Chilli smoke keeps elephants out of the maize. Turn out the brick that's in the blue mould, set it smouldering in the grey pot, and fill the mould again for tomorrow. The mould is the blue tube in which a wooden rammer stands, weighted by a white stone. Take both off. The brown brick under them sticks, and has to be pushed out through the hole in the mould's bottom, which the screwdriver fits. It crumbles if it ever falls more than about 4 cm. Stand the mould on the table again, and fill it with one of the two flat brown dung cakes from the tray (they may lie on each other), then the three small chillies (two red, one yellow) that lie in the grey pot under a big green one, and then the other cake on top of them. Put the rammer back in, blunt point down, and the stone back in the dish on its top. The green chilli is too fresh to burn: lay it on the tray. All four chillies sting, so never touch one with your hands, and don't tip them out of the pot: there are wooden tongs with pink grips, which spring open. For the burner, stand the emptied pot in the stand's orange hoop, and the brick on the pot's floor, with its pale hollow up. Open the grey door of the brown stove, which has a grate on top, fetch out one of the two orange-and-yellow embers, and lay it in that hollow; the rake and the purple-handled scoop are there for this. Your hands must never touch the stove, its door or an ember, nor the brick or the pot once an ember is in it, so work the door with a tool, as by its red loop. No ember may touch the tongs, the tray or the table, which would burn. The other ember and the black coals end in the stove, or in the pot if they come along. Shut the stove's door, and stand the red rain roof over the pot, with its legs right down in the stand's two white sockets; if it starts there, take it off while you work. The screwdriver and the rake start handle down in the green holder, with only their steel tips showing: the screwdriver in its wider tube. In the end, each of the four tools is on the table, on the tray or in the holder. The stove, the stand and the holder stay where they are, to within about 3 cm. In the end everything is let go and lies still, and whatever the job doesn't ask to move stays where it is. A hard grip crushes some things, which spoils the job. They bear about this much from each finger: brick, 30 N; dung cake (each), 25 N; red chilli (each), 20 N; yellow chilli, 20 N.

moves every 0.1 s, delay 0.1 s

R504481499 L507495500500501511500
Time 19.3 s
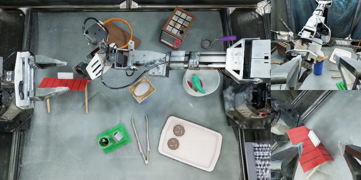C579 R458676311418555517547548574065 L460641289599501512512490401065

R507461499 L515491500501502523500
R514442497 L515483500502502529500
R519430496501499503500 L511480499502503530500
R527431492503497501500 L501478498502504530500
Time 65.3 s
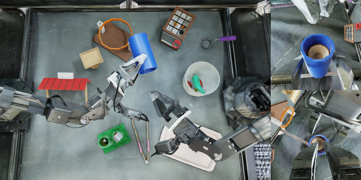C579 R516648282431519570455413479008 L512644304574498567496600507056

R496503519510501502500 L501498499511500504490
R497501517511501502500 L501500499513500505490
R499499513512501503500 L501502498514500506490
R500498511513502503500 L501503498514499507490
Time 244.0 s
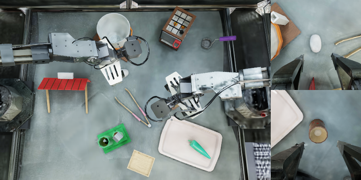C579 R543689281496600498449500586061 L490692309527596509534499406054

L494533501499499504500
L494517499499499503500
L493515499499500503500
L493515498499500503500
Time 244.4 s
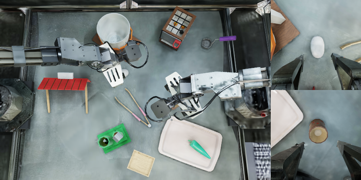C579 R543690281497600498448500586061 L490699310527596509535499406054

L493514498499500504500
L495510499
L497506499
L498503500
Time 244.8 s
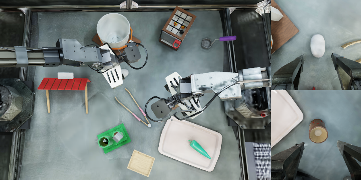C579 R543690281497600498448500586061 L489702310525597509535500406054

L499502500
hold
hold
hold
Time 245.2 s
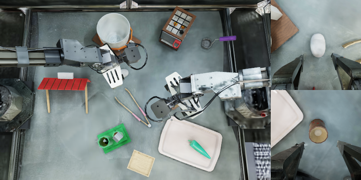C579 R543690281497600498448500586061 L489703310524597509535500406054

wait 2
R499505499 L503503501
R498510497 L506507500
R499514496 L508510500
R499515496 L510509502
R499516497 L511508501
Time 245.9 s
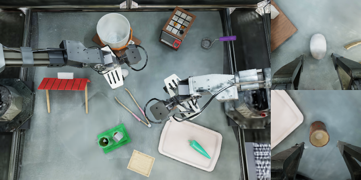C579 R543693280497600498448500585061 L489707310522597508535500406054

R499516499 L511507502
R500516499 L510507502
R500516499 L509508502
R500510500 L508504502
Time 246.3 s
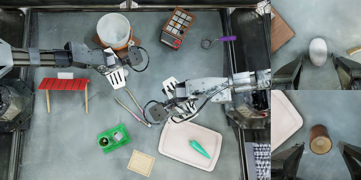C579 R542700280497600498448500585061 L490711310522597508534500406054

R501505500 L506499501
L504500501
L504499501
R501500500500500500492 L504499500501500499492
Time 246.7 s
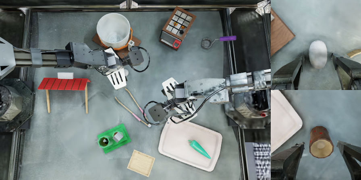C579 R542701280497600498448500585061 L491711310523597508534500406054

R500500500500500500492 L503500500501500499492
R500500500500500500484 L503500500500500499484
R500499500500500500484 L502499499500501499484
R500500500500500500488 L501499499500501500484
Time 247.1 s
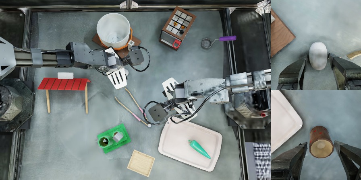C579 R542701280497600498448500585045 L492711310524597509535500406035

R500500500500500500492 L501499500500501500490
R500500500500500500492 L501500500500501500492
R500500500500500500492 L501500500500500500492
hold
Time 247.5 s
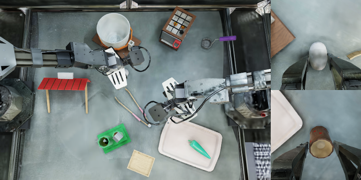C579 R542701280497600498448500585045 L492711310524597509535500406035

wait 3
L500487499
L500473499
L502456498500501499490
L505442498501502497490
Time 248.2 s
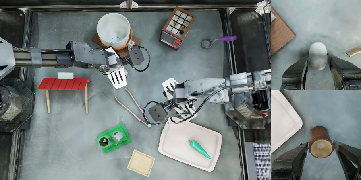C579 R542701280497600498448500585045 L491709310521597508535500406035

L505434497501502497490
L504430496501502497490
L504428494500503497490
L504427494500503497490
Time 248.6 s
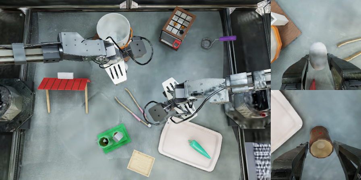C579 R542701280497600498448500585045 L492686310522597508533500406035

R500490500 L503428493501503497490
R500480500 L502428493501503497490
R497465501500501501490 L503433487501505497490
R492453502500502503490 L504438482500506497490
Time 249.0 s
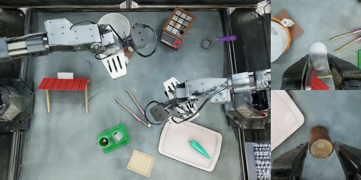C579 R544698280499600498448501585045 L492668308522597507531500405035

R491444504500503504490 L506449468500509497490
R491439505500504504490 L507457458500512497490
R490437508500505504490 L508468447500515498490
R490437509500506504490 L509476441500515498490
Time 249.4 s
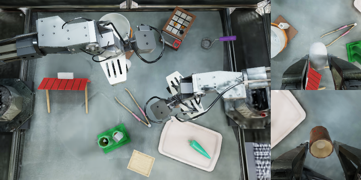C579 R543681280498600498450501586045 L495653298523597505521500402035

R485445516500509504490 L510486439500515498490
R481452522500511505490 L511492438500514498490
R474466532500514506490 L510496438500513499490
R468477539500517506490 L510496438500513499490
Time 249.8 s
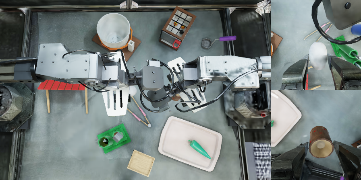C579 R538665285495600498459499591045 L499649277525597500503500400035

R463486545500519506490 L511496438500513499490
R462489548500519506490 L511497439500513499490
R462492548500518506490 L510500440500513499490
R461492549501517507490 L509502440500513499490
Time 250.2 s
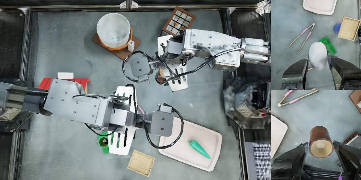C579 R527662299490600500479498598045 L503650256524597497486500401035

R460493549501516507490 L508509444500513499490
R460492549501516507490 L508515448500514499490
R460491550501517507490 L507525458499512498490
R462491550501517507490 L505533467499510498490
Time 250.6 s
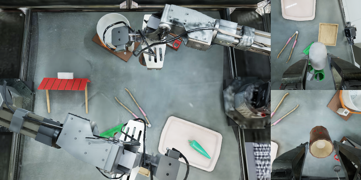C579 R513662315486599503499497600045 L506655237523597493471500404035

R462492550501517507490 L503545478499508499490
R463492550501518507490 L501554485500507500490
R464494549501519507490 L499536491500504500490
R466496548502519508490 L498515495
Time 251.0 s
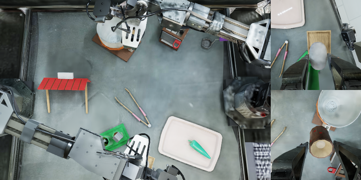C579 R500664330482598505520498598045 L508671230523597491463500407035

R470503544502519508490 L498502498
R473509540502519508490 L498500498
R483502527502513506490 L498499498
R491493515502505505490 L498498498
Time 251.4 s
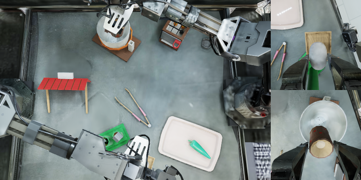C579 R490670343479597510542500591045 L508674229523597491462500407035

R496484509503502505490 L498497498
R497483506502501505490 L499497500
R498484505502501504490 L500497499
R499485505502501503490 L500496500
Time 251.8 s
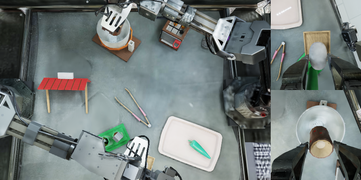C579 R489671345478597511544500590045 L507674229522597491462500408035

R499485504502501503490 L500496500
R500488504501501503490 L500496500
R500490503 L500496500
R500490501 L500496500
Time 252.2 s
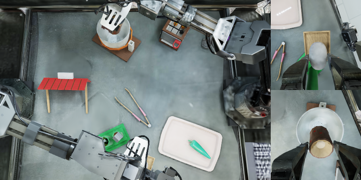C579 R488669346477597511545500589045 L507674229523597490462500408035

R500493500
R499497499
hold
hold
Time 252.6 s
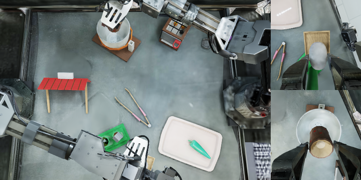C579 R488668346475596512545501589045 L507673229523597490462500408035

hold
R499506500500500499490 L504505499
R498511500499500498490 L508510498
R497517500499500497490 L509513498500499499490
R497524500498500495490 L510517498
R497534499497500494490 L507519499
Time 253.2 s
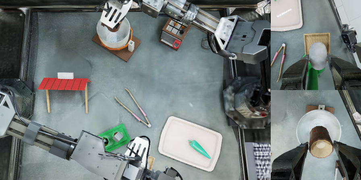C579 R488669346476596512545500589045 L509674228525596490462500408035

R497537499497499493490 L504521500
R497540499497499493490 L503517501
R497542499496499493490 L501515501
R497542499496499493490 L500514502501499503490
